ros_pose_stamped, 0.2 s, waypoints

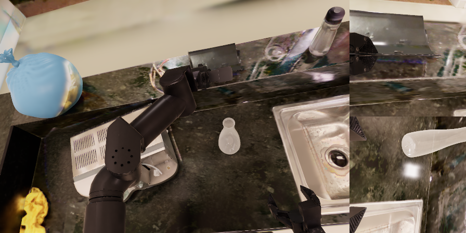R 263 -237 121, 80 10 -59, 14 -99 3, 103. L 724 -45 253, 58 -28 -77, -79 2 -61, 3. Camera 148 -28 1048, 45 16 -88, -8 -97 -22
right_pose: {position: {x: 0.2629, y: -0.2365, z: 0.1209}, orientation: {x: -0.890, y: -0.069, z: -0.450, w: 0.019}}
right_gripper: {position: 0.1030}
left_pose: {position: {x: 0.7237, y: -0.0448, z: 0.2526}, orientation: {x: -0.625, y: 0.702, z: -0.317, w: 0.131}}
left_gripper: {position: 0.0029}

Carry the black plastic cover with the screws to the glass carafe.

left_pose: {position: {x: 0.7250, y: -0.0455, z: 0.2309}, orientation: {x: -0.627, y: 0.701, z: -0.314, w: 0.128}}
left_gripper: {position: 0.0000}
